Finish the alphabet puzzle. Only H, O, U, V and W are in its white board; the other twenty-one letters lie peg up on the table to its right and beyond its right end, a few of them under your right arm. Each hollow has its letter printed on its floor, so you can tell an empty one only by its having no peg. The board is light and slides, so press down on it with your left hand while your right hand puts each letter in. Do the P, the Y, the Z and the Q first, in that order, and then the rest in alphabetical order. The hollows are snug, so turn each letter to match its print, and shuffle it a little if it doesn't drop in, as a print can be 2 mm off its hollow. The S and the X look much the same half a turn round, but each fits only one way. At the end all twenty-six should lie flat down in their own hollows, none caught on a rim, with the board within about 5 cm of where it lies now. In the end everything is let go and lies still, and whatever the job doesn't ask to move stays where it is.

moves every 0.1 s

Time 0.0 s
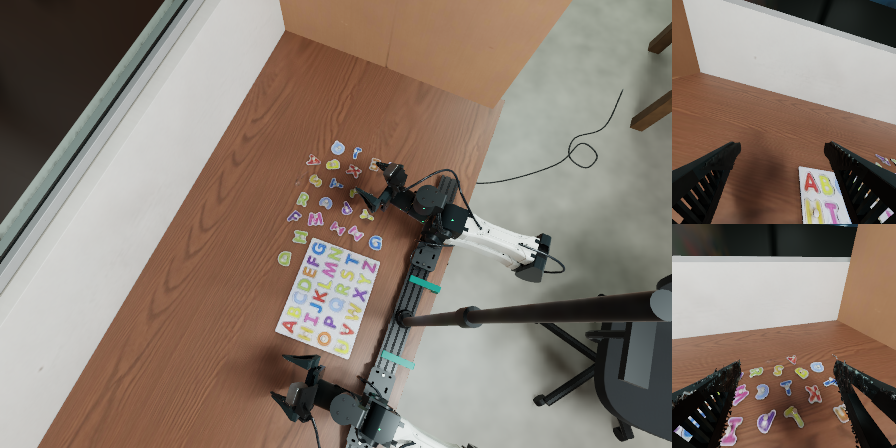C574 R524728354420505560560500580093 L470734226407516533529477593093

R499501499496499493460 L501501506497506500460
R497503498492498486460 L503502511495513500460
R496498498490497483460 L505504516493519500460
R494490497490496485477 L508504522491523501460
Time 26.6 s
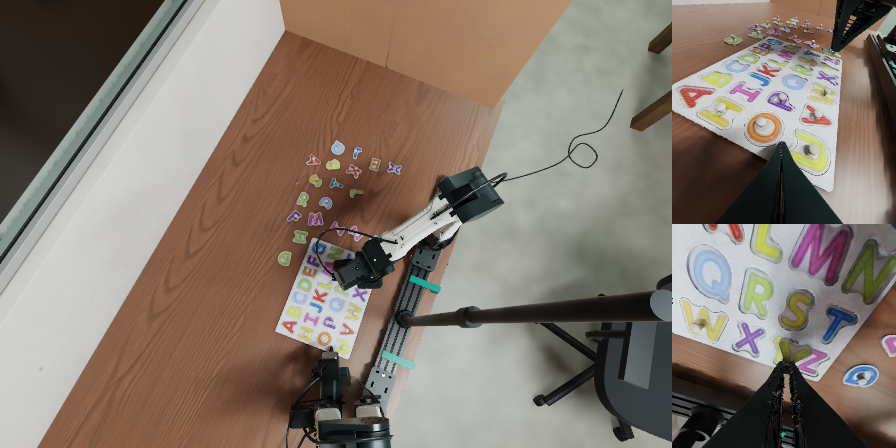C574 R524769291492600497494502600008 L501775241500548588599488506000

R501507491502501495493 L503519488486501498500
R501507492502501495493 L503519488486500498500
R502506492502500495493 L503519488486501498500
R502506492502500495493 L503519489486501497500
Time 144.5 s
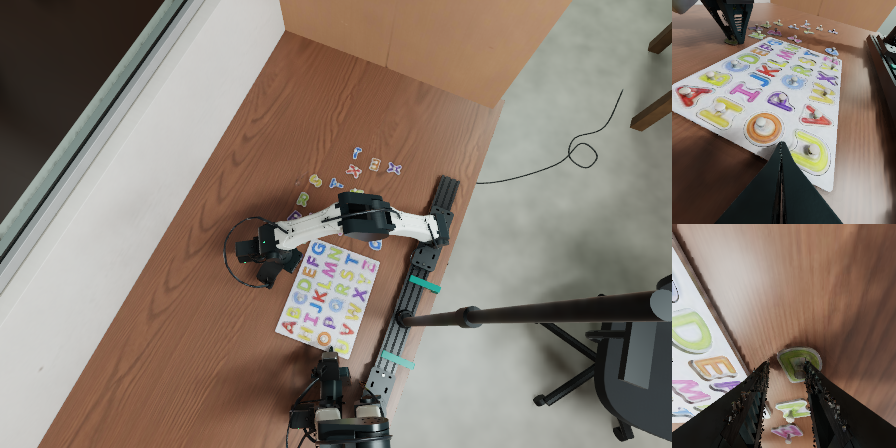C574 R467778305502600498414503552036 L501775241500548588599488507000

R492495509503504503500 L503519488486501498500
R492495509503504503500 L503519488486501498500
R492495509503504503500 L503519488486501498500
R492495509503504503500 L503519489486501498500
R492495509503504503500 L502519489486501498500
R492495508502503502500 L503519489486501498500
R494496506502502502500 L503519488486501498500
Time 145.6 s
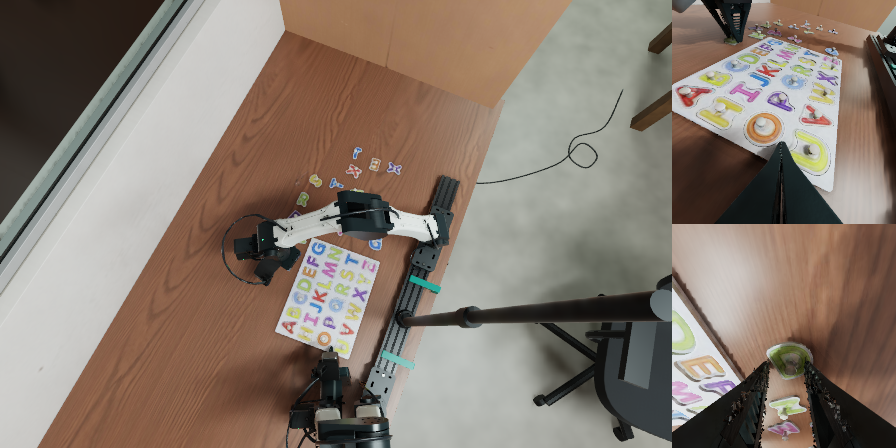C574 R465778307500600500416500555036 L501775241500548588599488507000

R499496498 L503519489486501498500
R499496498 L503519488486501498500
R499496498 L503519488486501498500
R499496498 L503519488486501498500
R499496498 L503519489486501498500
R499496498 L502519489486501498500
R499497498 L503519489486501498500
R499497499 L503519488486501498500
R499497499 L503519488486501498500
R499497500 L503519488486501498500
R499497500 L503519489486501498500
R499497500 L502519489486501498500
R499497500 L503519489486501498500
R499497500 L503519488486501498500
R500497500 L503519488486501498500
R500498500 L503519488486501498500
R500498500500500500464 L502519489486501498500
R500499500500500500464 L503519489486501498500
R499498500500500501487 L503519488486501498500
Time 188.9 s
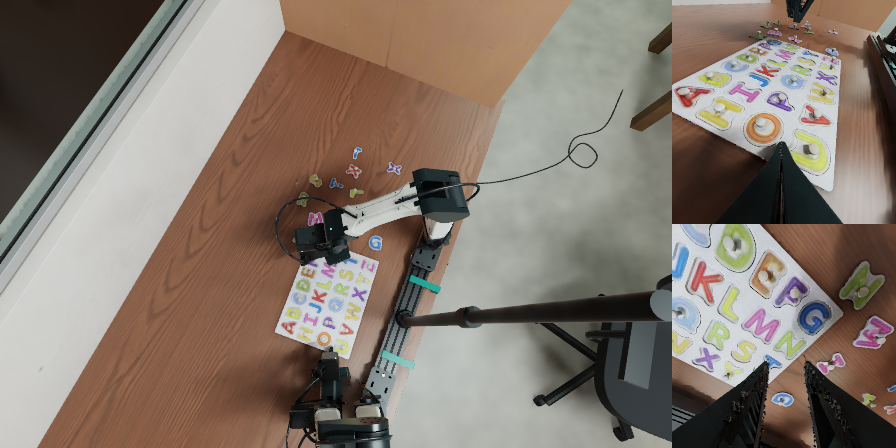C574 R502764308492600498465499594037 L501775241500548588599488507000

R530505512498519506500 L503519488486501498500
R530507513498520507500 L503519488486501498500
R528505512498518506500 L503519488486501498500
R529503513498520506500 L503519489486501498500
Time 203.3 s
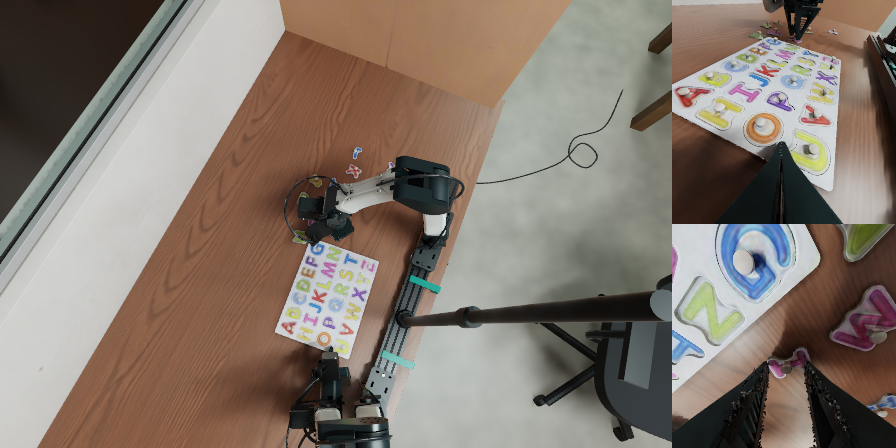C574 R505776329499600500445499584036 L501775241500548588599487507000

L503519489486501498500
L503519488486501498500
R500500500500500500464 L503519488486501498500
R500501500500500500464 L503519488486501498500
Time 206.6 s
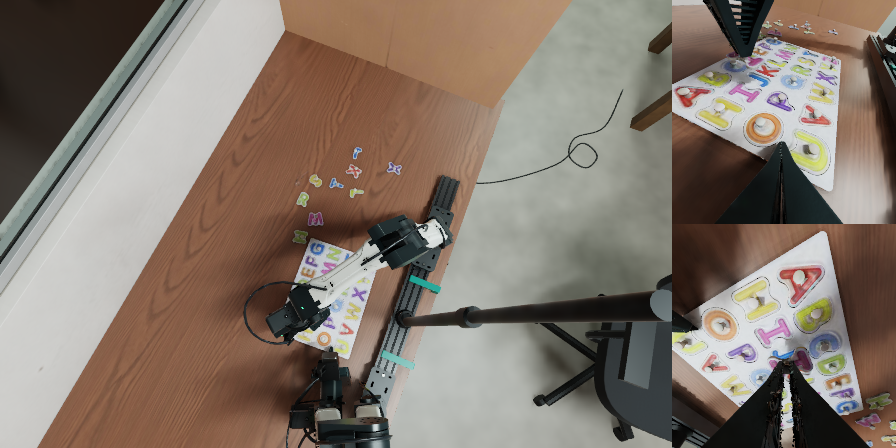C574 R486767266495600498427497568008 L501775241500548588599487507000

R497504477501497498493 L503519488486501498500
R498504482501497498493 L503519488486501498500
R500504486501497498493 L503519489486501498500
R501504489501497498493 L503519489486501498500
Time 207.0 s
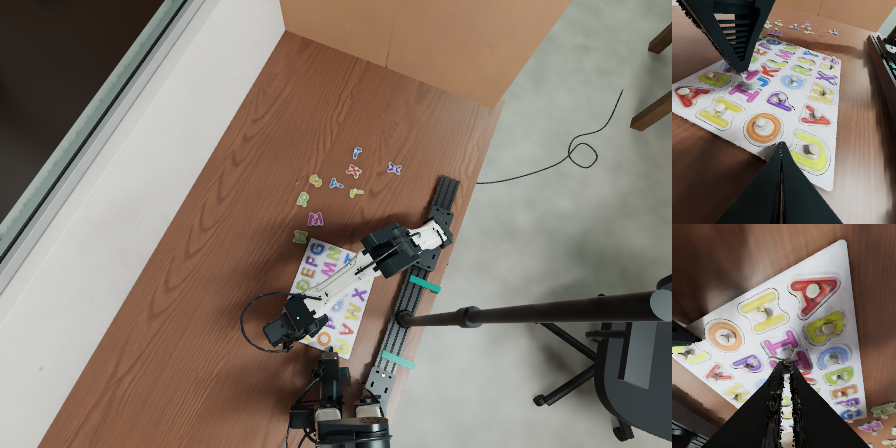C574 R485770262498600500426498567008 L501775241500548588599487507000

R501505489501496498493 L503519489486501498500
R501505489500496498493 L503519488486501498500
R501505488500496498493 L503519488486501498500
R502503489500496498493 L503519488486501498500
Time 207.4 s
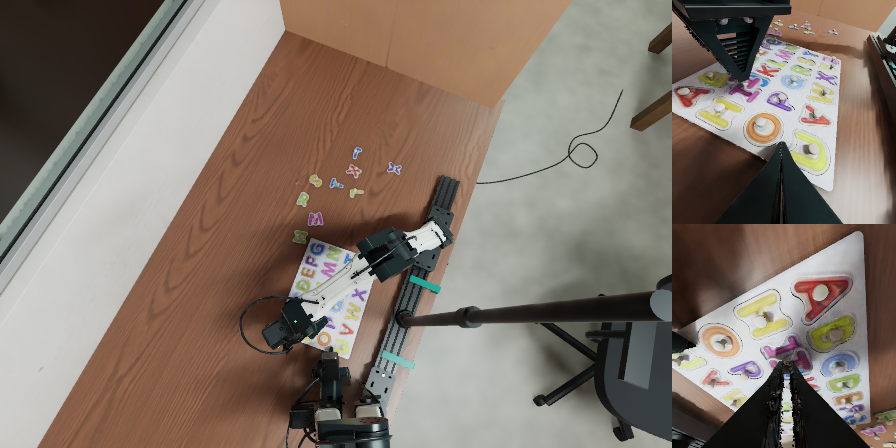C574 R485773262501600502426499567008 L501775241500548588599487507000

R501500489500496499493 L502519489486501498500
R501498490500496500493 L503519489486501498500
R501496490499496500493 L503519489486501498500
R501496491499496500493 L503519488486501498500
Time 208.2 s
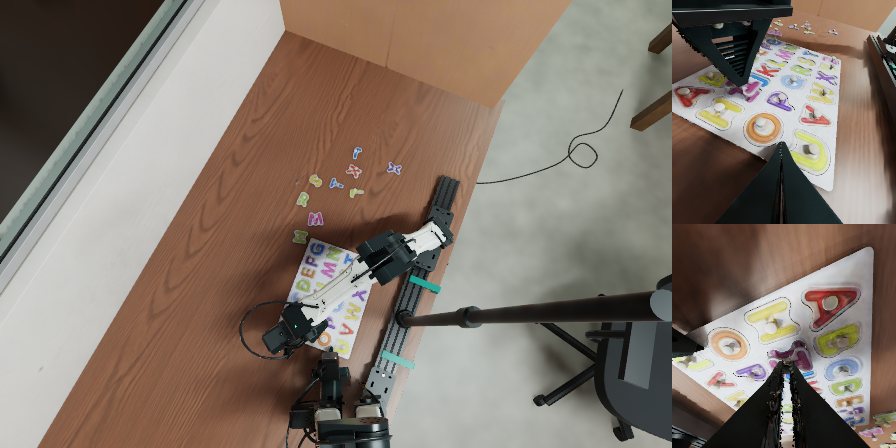C574 R485773260501600502424499565008 L501775241500548588599487507000

L503519488486501498500
L503519488486501498500
L503519488486501498500
L503519489486501498500
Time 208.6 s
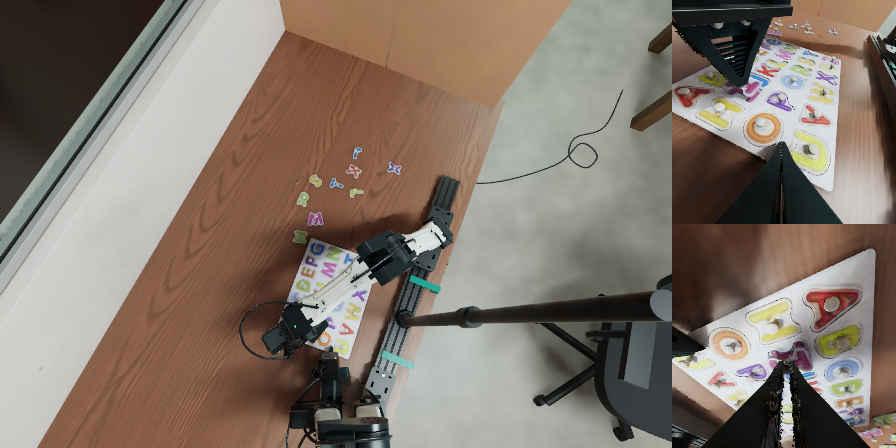C574 R486773259501600502423500564008 L501775241500548588599487507000

L503519489486501498500
R500503499 L503519489486501498500
R500505499500499499493 L503519488486501498500
R501508500 L503519488486501498500
R501509500501500498493 L503519489486501498500
R502509502 L503519489486501498500
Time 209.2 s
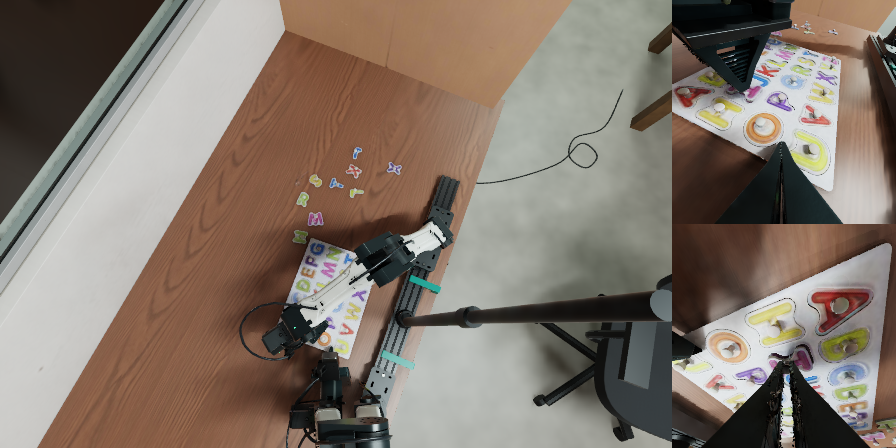C574 R486775259503600502423501564008 L501775241500548588599487507000

R501508501 L503519489486501498500
R501503501 L503519488486501498500
R501500501 L503519488486501498500
L503519488486501498500
L502519489486501498500
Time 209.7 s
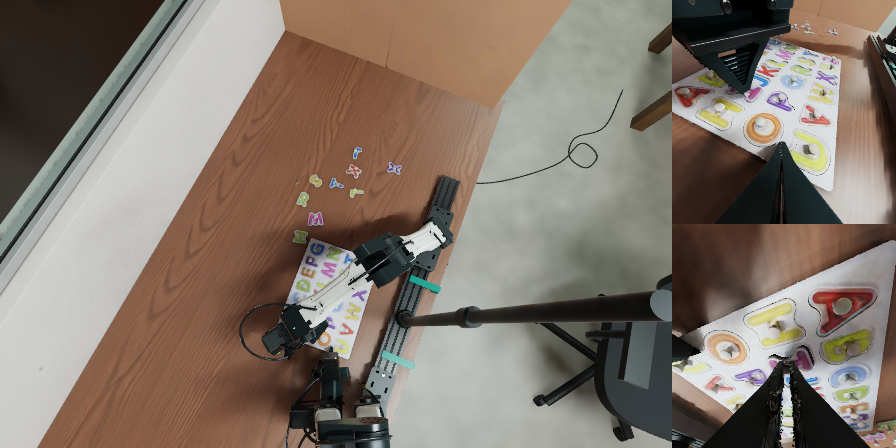C574 R486775259503600502423501564008 L501775241500548588599487507000

L503519489486501498500
L503519489486501498500
L503519488486501498500
L503519488486501498500
L503519488486501498500
L503519489486501498500
R498500501500501501493 L503519489486501498500
R496499501501501502493 L503519489486501498500
R493500499500501503493 L503519488486501498500
R491501497499501504493 L503519488486501498500
R491502498500501504493 L503519489486501498500
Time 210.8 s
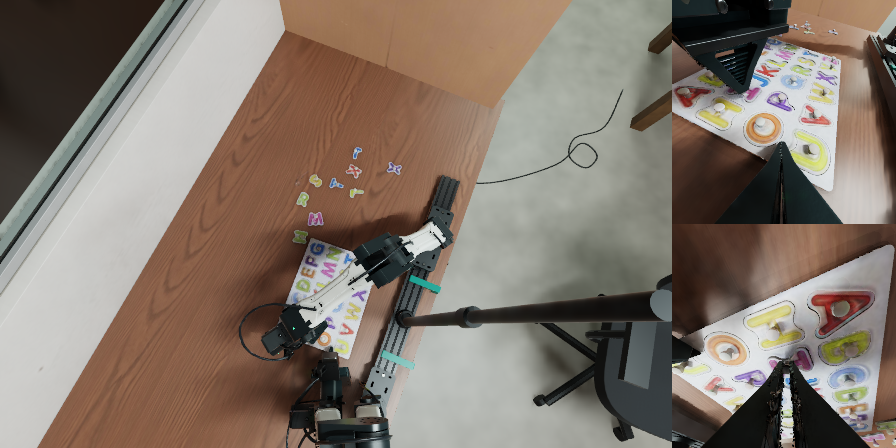C574 R486775259503600502423501564008 L501775241500548588599487507000

R491504498500501504493 L503519489486501498500
R493506499500500503493 L503519489486501498500
R496507500501500501493 L503519488486501498500
R498509500 L503519488486501498500
R499505501501501500493 L503519488486501498500
R501502501 L503519489486501498500
R501502501 L502519489486501498500
R501502501 L503519489486501498500
R501502501 L503519488486501498500
R501502501 L503519488486501498500
R501502501 L503519488486501498500
R501502501 L503519489486501498500
R501502501 L503519489486501498500
R501502501 L503519489486501498500
R501502501 L503519488486501498500
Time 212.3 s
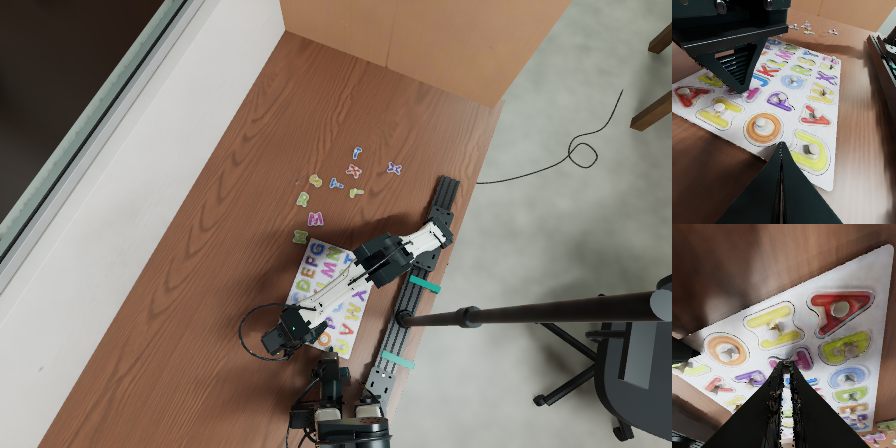C574 R485775259503600502423501564008 L501775241500548588599487507000

R501502501 L503519488486501498500
R501499502 L503519489486501498500
R501496504502500500493 L503519489486501498500
R501497504 L503519489486501498500
R502498505 L503519488486501498500
R498500506504500501493 L503519488486501498500
R494502508505500503493 L503519488486501498500
R491502508506500505493 L503519489486501498500
R489502509506500506493 L503519489486501498500
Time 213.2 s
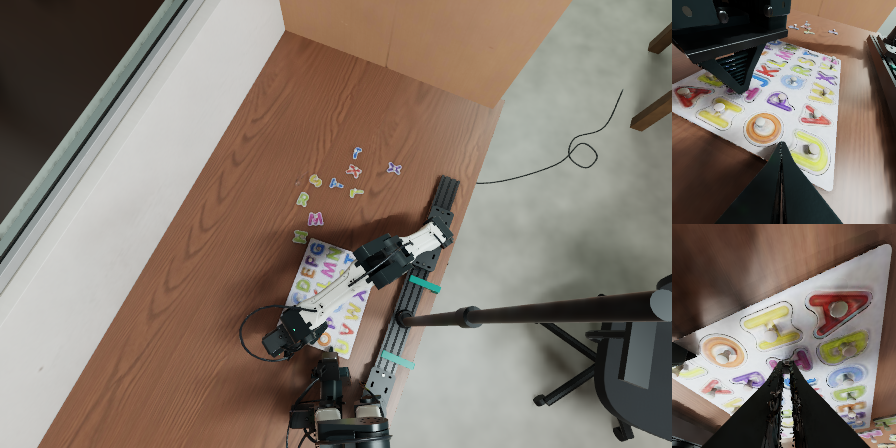C574 R485775259501600505423498564008 L501775241500548588599487507000

R495501498498500501493 L503519489486501498500
R499500490491500497493 L503519488486501498500
R499500490491500497493 L503519488486501498500
R501500488490500496493 L503519489486501498500
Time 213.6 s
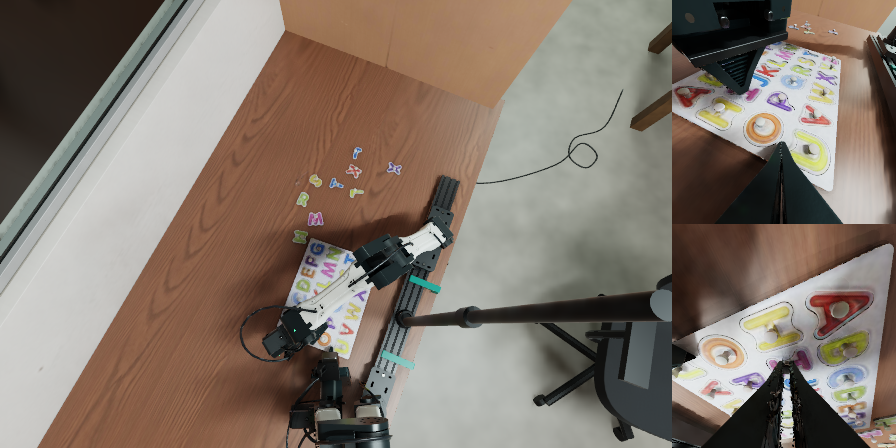C574 R485776259501600505423498564008 L501775241500548588599487507000

R503499485489500496493 L503519489486501498500
R497499488492500499493 L503519489486501498500
R493499491494500502493 L503519488486501498500
R490500493496500504493 L503519488486501498500
R492501495496500502493 L503519488486501498500
R495502497497500501493 L503519489486501498500
R497503498498500500493 L503519489486501498500
R497504498 L503519489486501498500
R499501499498500499493 L503519488486501498500
R501499500 L503519488486501498500
L503519489486501498500
L503519489486501498500
L503519489486501498500
L503519488486501498500
L503519488486501498500
L503519488486501498500
L503519489486501498500
L503519489486501498500
R500499500499500499516 L503519489486501498500
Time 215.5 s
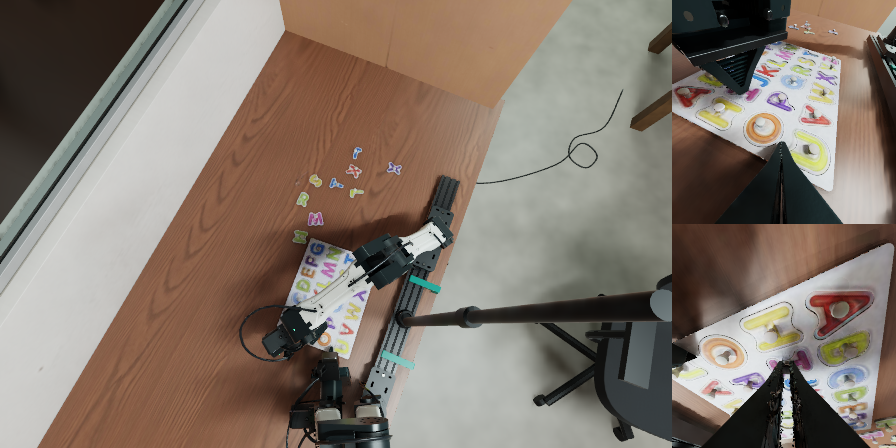C574 R485776259502600504423499564010 L501775241500548588599487507000

R499498500500500500516 L503519488486501498500
R495479497497501505512 L503519488486501498500
R491460495494502509500 L503519489486501498500
R492447499493503509514 L503519489486501498500
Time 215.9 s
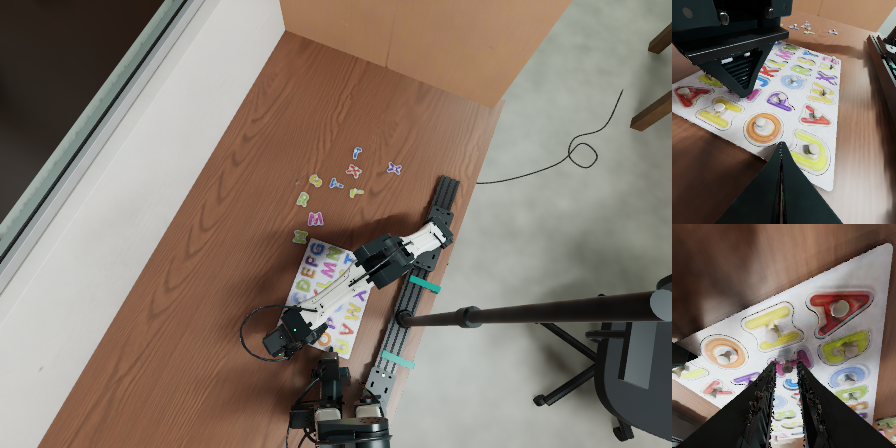C574 R485774259500600503424498565026 L501775241500548588599487507000

R492435503493504509514 L503519489486501498500
R497443516495504508507 L503519488486501498500
R499457526496505506500 L503519488486501498500
R503470539498505504500 L503519488486501498500
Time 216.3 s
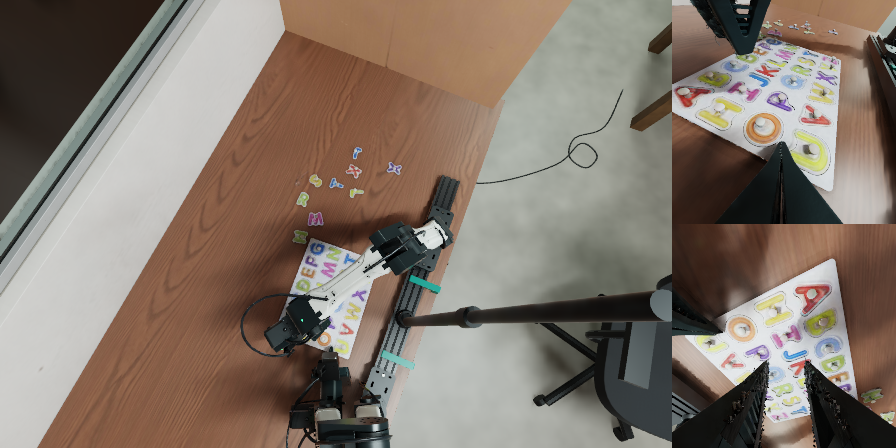C574 R486762262495600500426496567036 L501775241500548588599487507000

R502478546498505504500 L502519489486501498500
R502481543498503504500 L503519489486501498500
R503481542498501505500 L503519489486501498500
R504481542498500505500 L503519488486501498500
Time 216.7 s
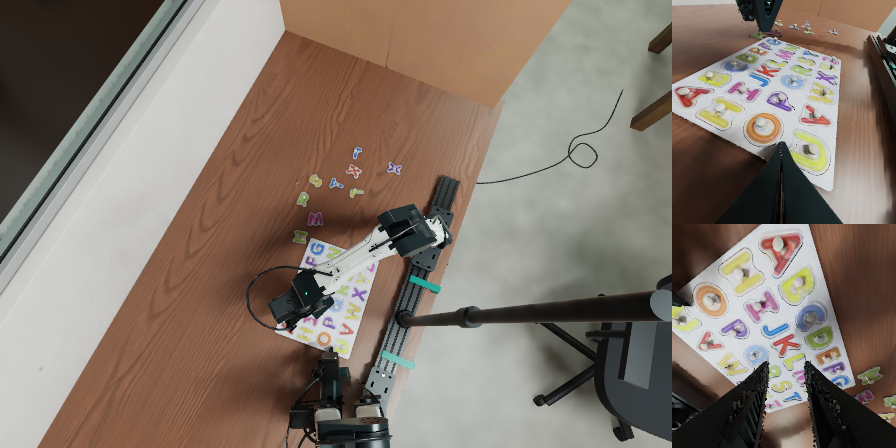C574 R489761276495600500431496572036 L501775241500548588599487507000

R504482544499500505500 L503519488486501498500
R503484545499500505500 L503519488486501498500
R504486545499499505500 L503519489486501498500
R505487545500499505500 L503519489486501498500
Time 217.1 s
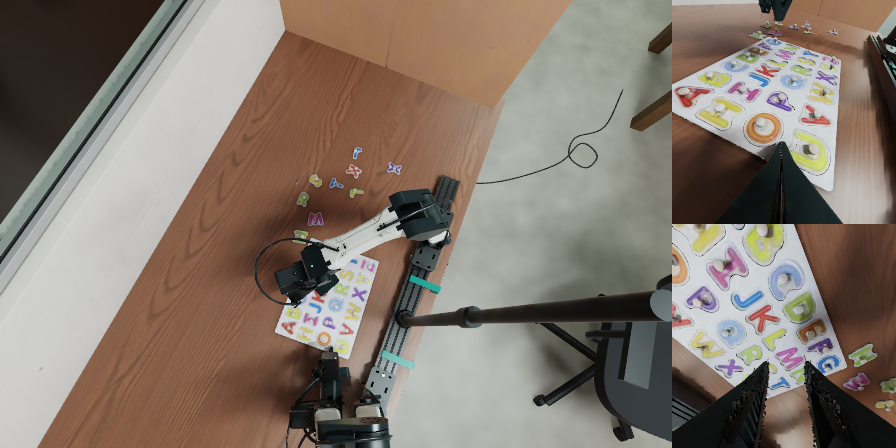C574 R492760290494600500433496574036 L501775241500548588599487507000

R505487545500499505500 L503519489486501498500
R505488545501499505500 L503519488486501498500
R505489546501499505500 L503519488486501498500
R505489546501499505500 L503519489486501498500
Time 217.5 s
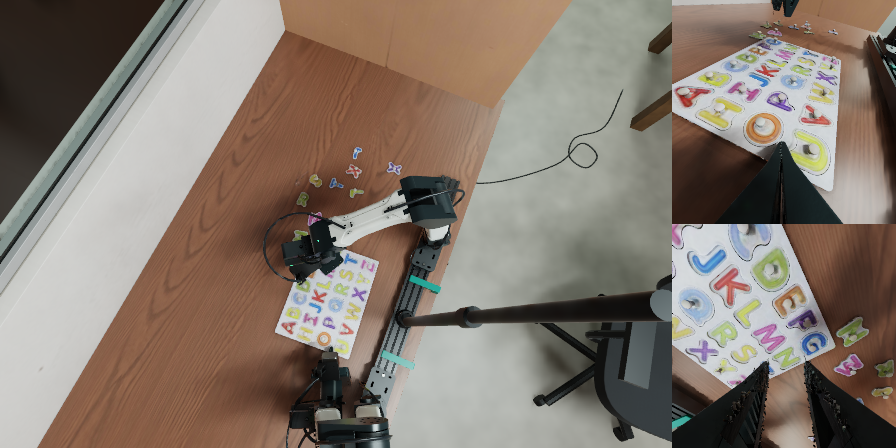C574 R495761304493600501435495576036 L501775241500548588599487507000

R506489547501499505500 L503519489486501498500
R506490546502498505500 L503519489486501498500
R506490546502498505500 L503519488486501498500
R507491547503498504500 L503519488486501498500
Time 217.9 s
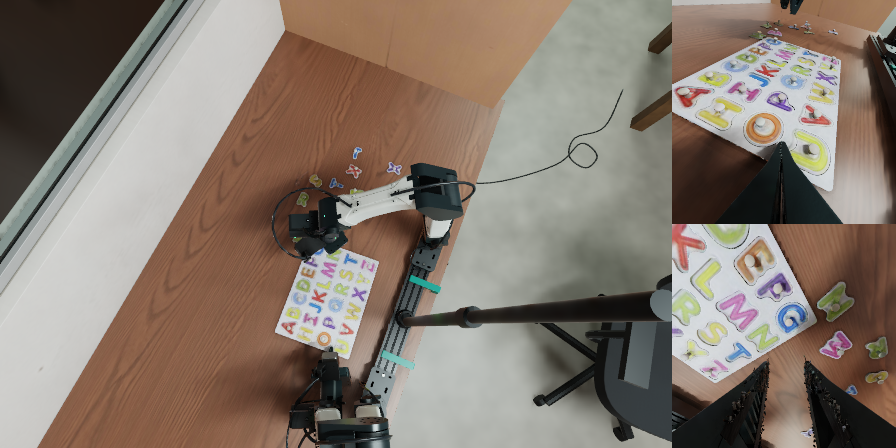C574 R498761318492600502438493578036 L501775241500548588599487507000

R507491547503498504500 L503519488486501498500
R507491547503498504500 L502519489486501498500
R508491547503498504500 L503519489486501498500
R508491547503498504500 L503519489486501498500
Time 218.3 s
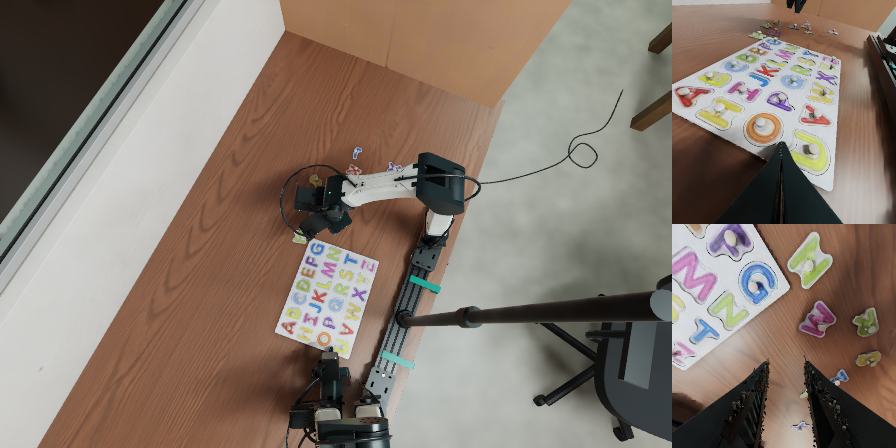C574 R500762333491600503441492580036 L501775241500548588599487507000

R505490533503497504500 L503519488486501498500
R506491533503496503500 L503519488486501498500
R507491537504497503500 L503519488486501498500
R510492546504499503500 L503519489486501498500
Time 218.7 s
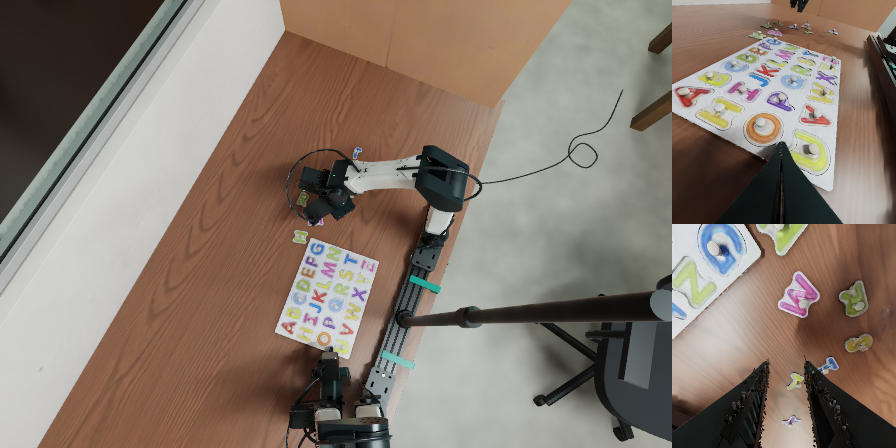C574 R503763344491599505441491581036 L501775241500548588599487507000

R511492547504499502500 L503519489486501498500
R512493547504498501500 L503519489486501498500
R511494547504498501500 L503519488486501498500
R509495548503497501500 L503519488486501498500
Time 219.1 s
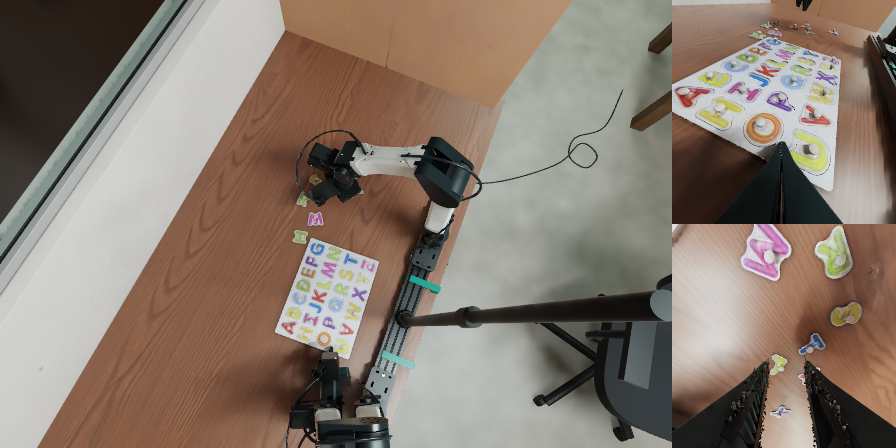C574 R508763358491599506444490582036 L501775241500548588599487507000

R508496549503498500500 L503519489486501498500
R506494550503497501500 L503519489486501498500
R506494550503498501500 L503519489486501498500
R507495550503498501500 L503519488486501498500
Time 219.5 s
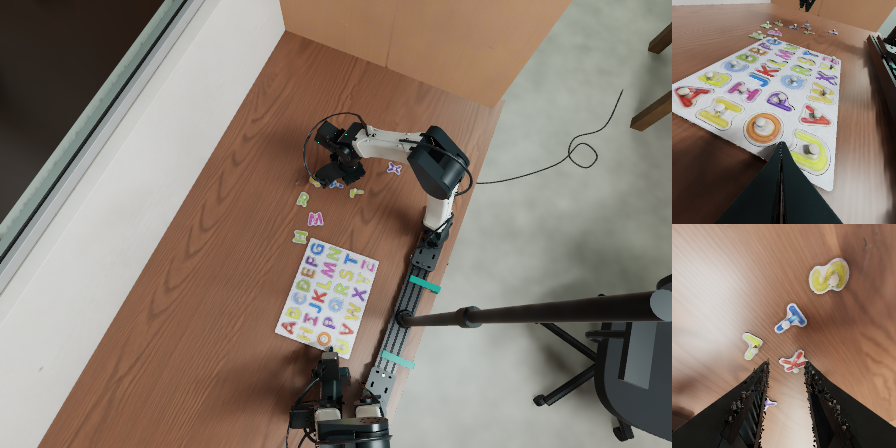C574 R511764372493600507446490584036 L501775241500548588599487507000

R508496549503498501500 L503519488486501498500
R508497548502498501500 L503519488486501498500
R508497549502498501500 L502519489486501498500
R507497546502498501500 L503519489486501498500
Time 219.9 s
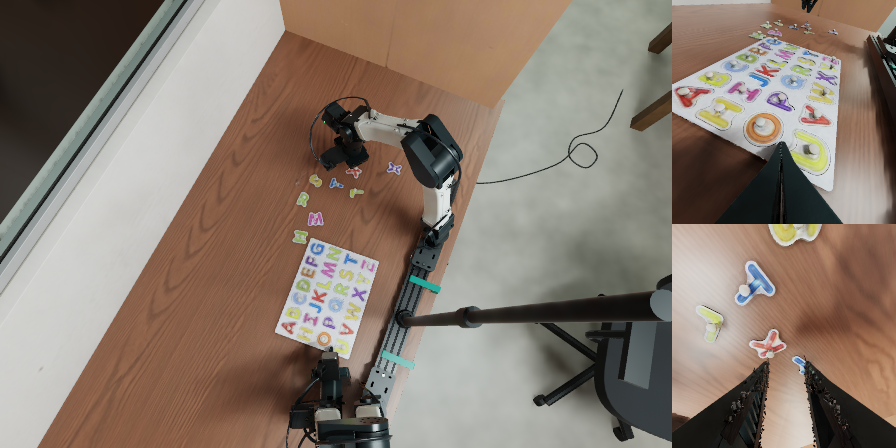C574 R515766386494600508448490585036 L501775241500548588599487507000

R508501542501498500500 L503519489486501498500
R508504537500498500500 L503519488486501498500
R507504531500499500500 L503519488486501498500
R507506522499499499500 L503519489486501498500
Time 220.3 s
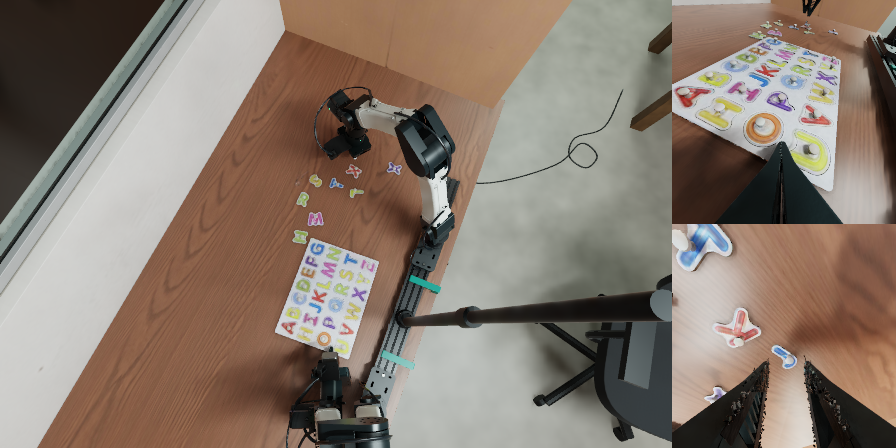C574 R517770395496600507449492585036 L501775241500548588599487507000

R504506515498499499500 L503519489486501498500
R504507512497500499500 L503519489486501498500
R504505511 L503519488486501498500
R503501510 L503519488486501498500
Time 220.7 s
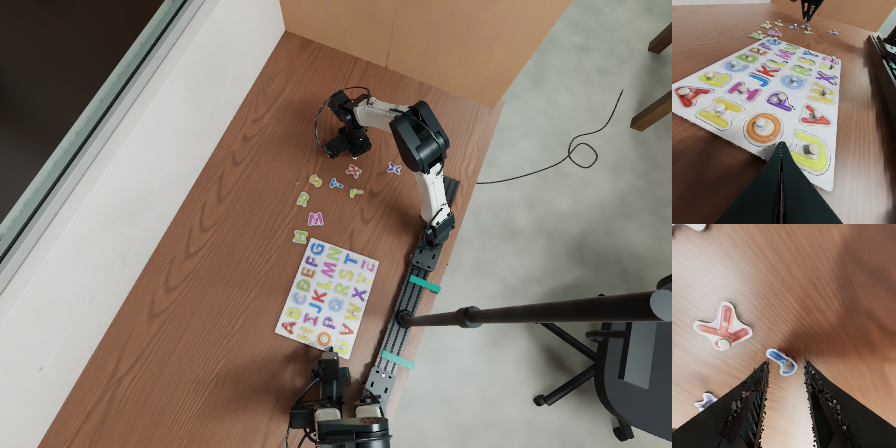C574 R519775397499600504449496586036 L501775241500548588599487507000

R502499508499499501500 L503519488486501498500
R502500506498499500500 L503519489486501498500
R502502506 L503519489486501498500
R502502506498499500500 L503519489486501498500
